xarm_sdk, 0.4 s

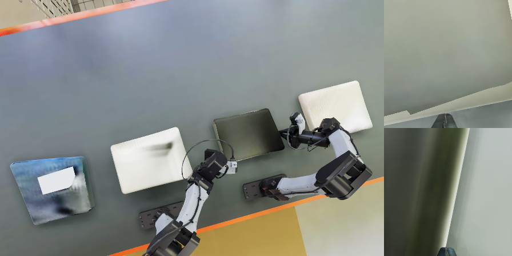R 213 -352 22, 31 63 -71, 36 -77 -52, 0. L 192 -62 27, 22 -55 -81, -91 17 -37, 0. Camera 338 123 1106, -1 -9 -100, -24 -97 9
right.set_servo_cartesian([213.0, -351.7, 21.7, -143.7, -27.9, 5.9])
right.set_gripper_position(0)
left.set_servo_cartesian([191.7, -61.6, 26.7, -155.7, -27.5, -112.5])
left.set_gripper_position(0)

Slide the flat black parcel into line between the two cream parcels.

right.set_servo_cartesian([208.3, -363.4, 30.8, -142.9, -26.1, 3.7])
left.set_servo_cartesian([178.4, -43.2, 30.8, -157.8, -28.1, -110.7])
